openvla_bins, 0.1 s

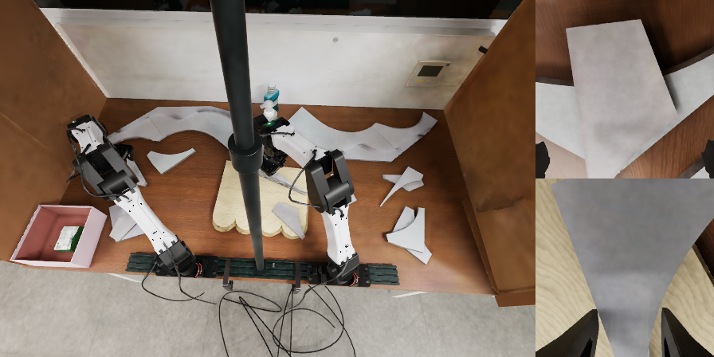R 15 -29 966, 1 48 88, 66 -66 36, 36. L -556 -36 1005, 1 49 87, 23 -85 47, 95. Camera 916, -1 -48 -87

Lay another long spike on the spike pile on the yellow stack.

128 130 133 128 128 128 0 129 132 135 128 128 128 255
